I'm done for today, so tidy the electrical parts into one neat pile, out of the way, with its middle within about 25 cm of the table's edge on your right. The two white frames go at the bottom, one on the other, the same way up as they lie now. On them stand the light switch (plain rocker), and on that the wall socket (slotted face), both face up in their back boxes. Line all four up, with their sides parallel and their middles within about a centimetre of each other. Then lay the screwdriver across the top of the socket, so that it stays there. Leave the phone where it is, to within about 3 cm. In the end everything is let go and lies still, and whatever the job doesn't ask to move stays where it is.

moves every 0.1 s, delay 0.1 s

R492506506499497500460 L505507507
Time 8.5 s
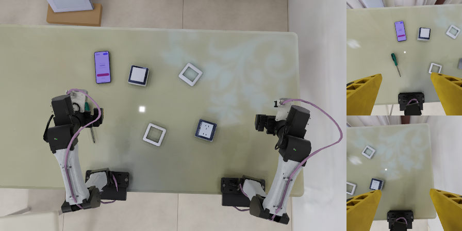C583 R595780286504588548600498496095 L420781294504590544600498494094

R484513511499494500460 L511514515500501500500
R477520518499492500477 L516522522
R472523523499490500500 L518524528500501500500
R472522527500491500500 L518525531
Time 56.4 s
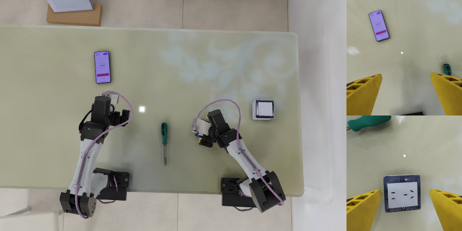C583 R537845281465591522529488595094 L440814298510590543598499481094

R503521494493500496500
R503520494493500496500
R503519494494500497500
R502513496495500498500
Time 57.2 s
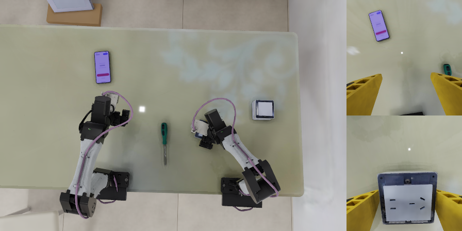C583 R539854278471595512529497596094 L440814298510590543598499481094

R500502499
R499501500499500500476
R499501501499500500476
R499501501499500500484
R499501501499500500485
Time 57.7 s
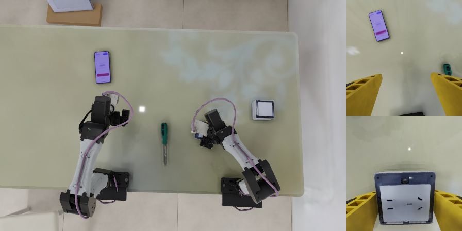C583 R539854278471595512529497596086 L440814298510590543598499481094

R499501501499500500485
R499499501500500500490
R499498501501500501490
R500487500501503501490
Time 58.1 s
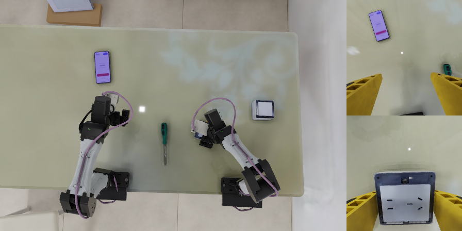C583 R539854278471595512529497596086 L440814298510590543598499481094

R501476500501506501490
R509465503501513502490
R515456509503519503490
R524457517506522503490
R533464520506523503490
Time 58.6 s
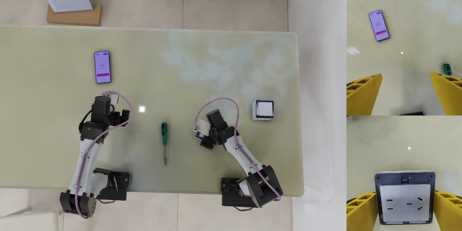C583 R541848277472595513539499592086 L440814298510590543598499481094

R538471519504523502490
R538474519504521501490
R537473519505520501490
R537471521507520501490
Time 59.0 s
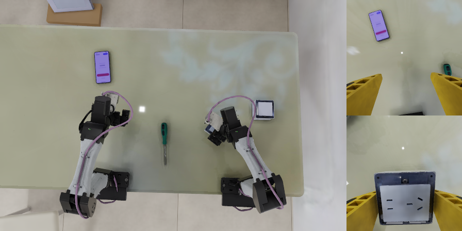C583 R553842282475595520560499580086 L440814298510590543598499481094

R537470521508519501490
R538469522508518501490
R538470522507517501490
R538470522507517500490
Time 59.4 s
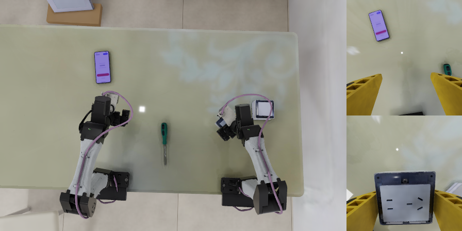C583 R564838286479594526575498566086 L440814298510590543598499481094

R538472520507517500490
R538475519507517500490
R540477519507519499490
R541479520506520499490
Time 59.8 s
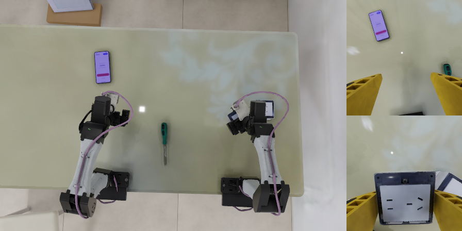C583 R578832292485593533587497549086 L440814298510590543598499481094

R542481521506522499490
R543483522506523499490
R543485521507524498490
R543486523508523498490
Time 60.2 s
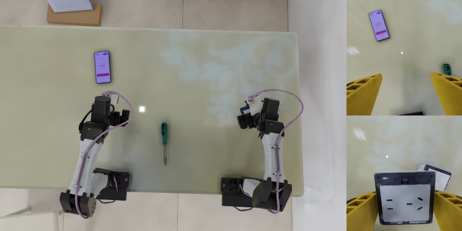C583 R588831295491593535595497531086 L440814298510590543598499481094

R543488525508523497490
R541489526509521497490
R535488524509517496490
R528491520507511497490
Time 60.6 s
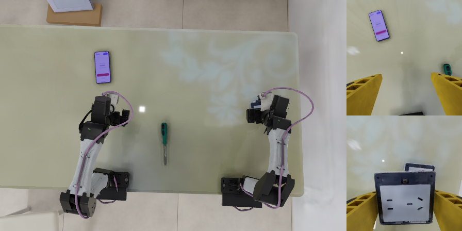C583 R598832299499593536600497509086 L440814298510590543598499481094

R523493518505507497490
R520494517504505497490
R518494515504504497490
R516492514505503497490
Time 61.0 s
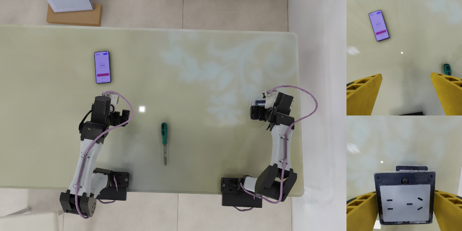C583 R603836301501594533600498503086 L440814298510590543598499481094

R514492512505503497490
R512492512505502497490
R511493512504502497490
R511494512504502497490
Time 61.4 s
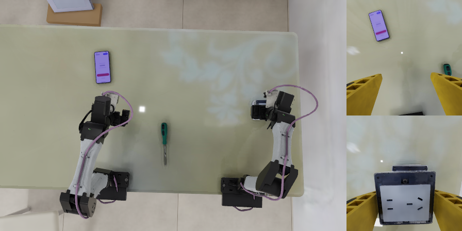C583 R604838301501595531600499502086 L440814298510590543598499481094

R511491511505501497490
R511489510506501497490
R510488510506501497490
R510488510506501497490
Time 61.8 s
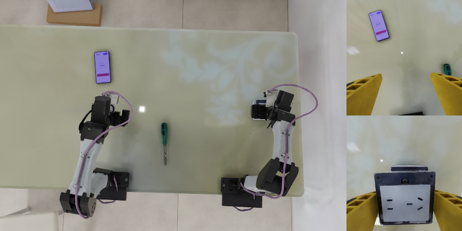C583 R605839302501595530600499501086 L440814298510590543598499481094

R509488510506501497490
R509488510506501497490
R508488509505501497490
R506490508504500497490
R503492505503500498490
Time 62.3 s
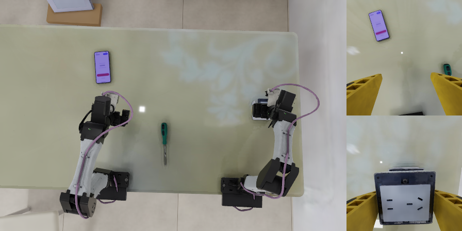C583 R606837303502594533600498500086 L440814298510590543598499481094

R502495502
R501497500
R500497499
R500497499
R500497500
hold
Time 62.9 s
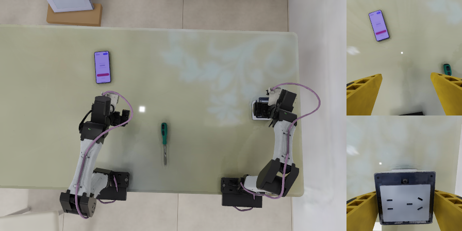C583 R607836304504594535600496500086 L440814298510590543598499481094

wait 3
R499506498498500501490
R499512498496500501490
R499514498496500501490
R499516497495500502490
R499517497495500502490
R498517497495500502490
R498515497495500502490
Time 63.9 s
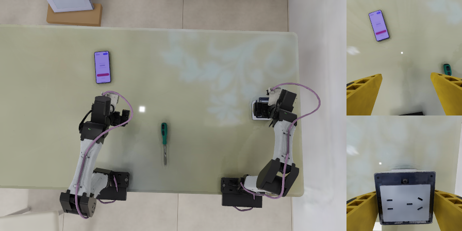C583 R607837304504594534600496500086 L440814298510590543598499481094

R498514497496500502490
R498513498496499502514
R498512498496499501509
R499509498497500501508
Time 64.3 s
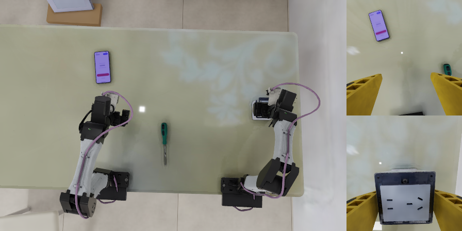C583 R607837304503594533600497500090 L440814298510590543598499481094

R499504498498500501500
R499492498
R499481498
R497469497
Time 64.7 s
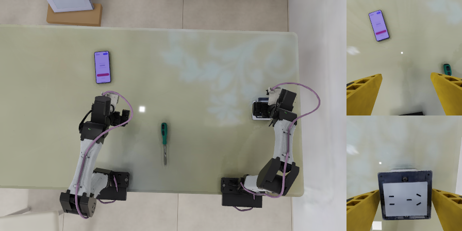C583 R607836305503594534600496500094 L440814298510590543598499481094

R495463493
R483466486496499502500
R473473482495499502500
R461488478494500502468
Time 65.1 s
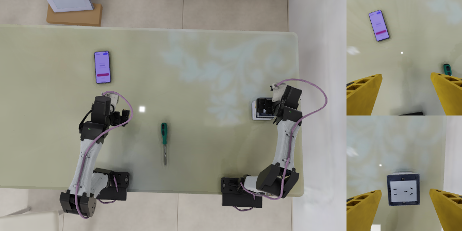C583 R607824307505593537600495500094 L440814298510590543598499481094

R454498478494500503468
R453505478494501503484
R455510477493503503500
R456511478494504502500
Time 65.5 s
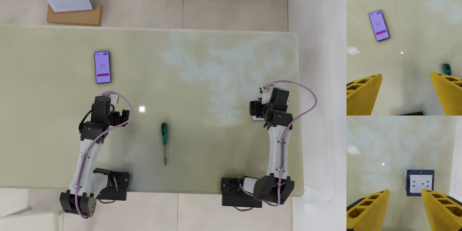C583 R592820303501593537600497505063 L440814298510590543598499481094

R457511479494504502500
R459510479495504501500
R460509481495505501500
R461509480495505500500
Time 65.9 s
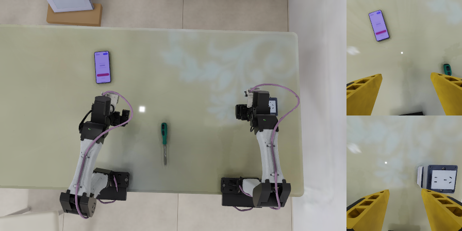C583 R577821300500593536600498506063 L440814298510590543598499481094

R461509480496505500500
R462509479495505500500
R463509479495505500500
R464509480496505499500
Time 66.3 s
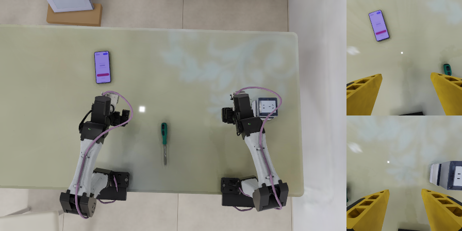C583 R564821297498593536600499507063 L440814298510590543598499481094

R464509480496506499500
R464510481495506498500
R465510482495506498500
R465510484495505498500
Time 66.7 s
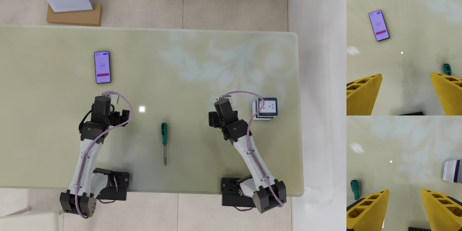C583 R550821293497593535600501507063 L440814298510590543598499481094

R465509486496505498500
R465508486496505497500
R465508486496505497500
R465510486497505497500
